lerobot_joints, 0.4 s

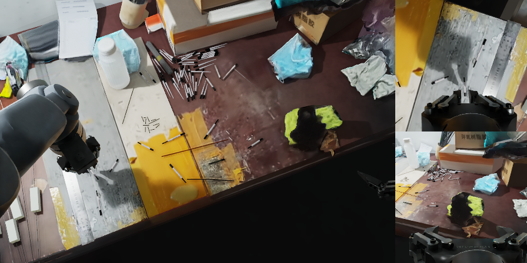R joints -117 71 69 135 26 -30 -31, 300 -328 140, 78 23 -59, 27 -96 -2, 103. L joints 131 72 -48 -73 -6 -32 26, 542 249 25, 1 0 -100, -29 96 0, 15. Camera 162 125 944, 38 -15 -92, -36 -93 0
{"right_j1.pos": -116.7, "right_j2.pos": 70.9, "right_j3.pos": 69.0, "right_j4.pos": 134.9, "right_j5.pos": 25.7, "right_j6.pos": -29.6, "right_j7.pos": -30.7, "right_grip.pos": 100, "left_j1.pos": 131.3, "left_j2.pos": 71.8, "left_j3.pos": -47.8, "left_j4.pos": -73.2, "left_j5.pos": -6.2, "left_j6.pos": -31.9, "left_j7.pos": 26.1, "left_grip.pos": 14}

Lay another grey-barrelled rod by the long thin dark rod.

{"right_j1.pos": -116.7, "right_j2.pos": 70.9, "right_j3.pos": 69.0, "right_j4.pos": 134.9, "right_j5.pos": 25.7, "right_j6.pos": -29.6, "right_j7.pos": -30.7, "right_grip.pos": 100, "left_j1.pos": 133.8, "left_j2.pos": 70.7, "left_j3.pos": -50.1, "left_j4.pos": -72.7, "left_j5.pos": -3.7, "left_j6.pos": -31.1, "left_j7.pos": 26.4, "left_grip.pos": 16}
